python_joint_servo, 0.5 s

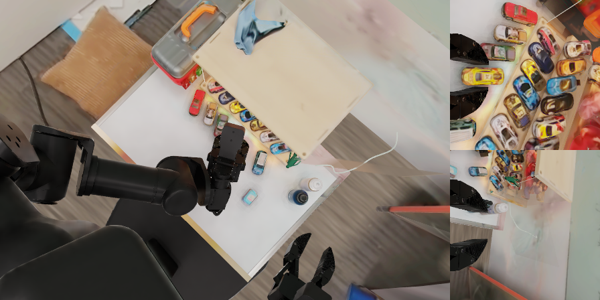R joints 26 -68 45 -134 -43 -1 -49, 262 -190 233, 77 16 -61, 22 -97 3, 43. L joints 1 13 -52 -78 61 -9 66, 297 108 21, 46 29 -84, 53 -84 0, 36. Camera 208 26 1097, 6 7 -100, 74 -67 -1
right.servo_j([0.446, -1.182, 0.788, -2.336, -0.743, -0.025, -0.848])
right.gripper.move(0.043)
left.servo_j([0.017, 0.221, -0.910, -1.361, 1.061, -0.157, 1.146])
left.gripper.move(0.036)

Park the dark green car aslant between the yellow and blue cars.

right.servo_j([0.308, -1.008, 0.867, -2.288, -0.709, 0.248, -0.765])
right.gripper.move(0.045)
left.servo_j([0.010, 0.309, -0.969, -1.520, 1.092, -0.151, 1.243])
left.gripper.move(0.037)
